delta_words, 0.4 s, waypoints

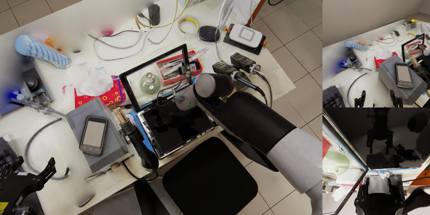R 0 683 143, -57 81 -13, 24 1 -97, 50. L -284 514 -12, 3 71 71, 100 0 -4, 69. Camera 756, 3 97 24, 100 -3 0

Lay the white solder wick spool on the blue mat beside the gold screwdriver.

R left 106 down 33 near 6 tipaway 3 ccw 7 tipright 3 open 1 L open 1
